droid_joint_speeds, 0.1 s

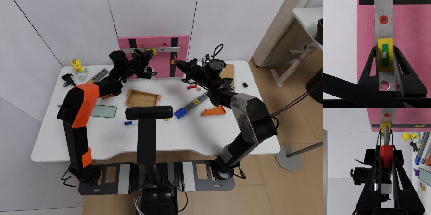R joints 20 93 -53 -41 29 88, 385 -118 260, 67 74 -1, 0 -1 -100, 14. L joints -33 114 -82 -34 -13 91, 457 -9 256, 69 -72 -2, -3 0 -100, 18. Camera -147 -32 806, 49 -1 -87, -5 -100 -1

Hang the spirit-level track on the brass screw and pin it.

[0.00, -0.01, 0.00, 0.01, 0.00, 0.00, 1.00, 0.01, 0.02, -0.03, 0.01, -0.02, 0.00, 0.95]
